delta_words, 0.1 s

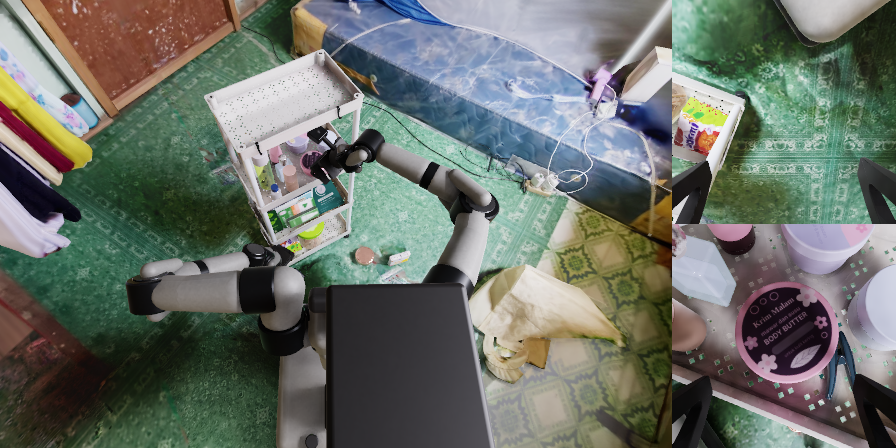R -37 878 653, -48 79 38, 60 -2 80, 89. L -197 1136 406, -3 100 1, -55 -1 -83, 89. Camera 1494, 0 89 46, 100 0 0

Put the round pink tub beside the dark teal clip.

R right 10 up 2 near 20 ccw 2 tipleft 2 open 1 L right 0
